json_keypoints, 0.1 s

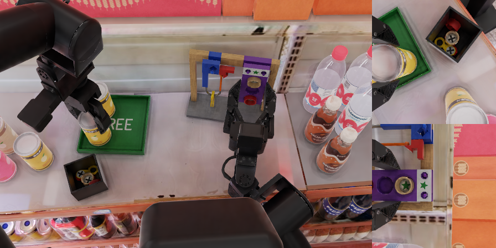R 502 -123 132, 99 -15 2, -15 -99 1, 56. L 439 261 72, 0 1 -100, 51 86 1, 60. Camera 1 -2 852, 49 4 -87, 2 -100 -4
{"right": {"points": [383.3, -104.6, 130.5, 507.7, -85.5, 132.2, 496.0, -160.6, 132.7]}, "left": {"points": [440.0, 259.0, 192.1, 459.7, 295.0, 72.5, 419.1, 226.0, 71.8]}}

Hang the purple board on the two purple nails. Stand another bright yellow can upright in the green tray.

{"right": {"points": [383.8, -104.5, 127.1, 507.3, -91.8, 128.4, 497.4, -154.6, 128.8]}, "left": {"points": [439.6, 259.8, 190.1, 455.1, 289.5, 70.4, 422.1, 233.3, 69.9]}}
